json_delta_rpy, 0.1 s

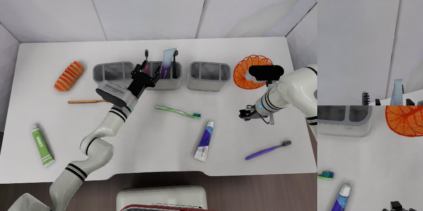R 342 -297 112, 1 1 -100, 0 -100 -1, 0. L 508 37 178, 86 -47 -19, -46 -88 11, 49. Camera 151 21 877, 30 -1 -95, -2 -100 1

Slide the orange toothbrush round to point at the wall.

{"left": {"position": {"x": -1.9, "y": 15.2, "z": 0.9}, "rotation": {"roll": 1.1, "pitch": 1.6, "yaw": 1.0}, "grip": 0.29}}
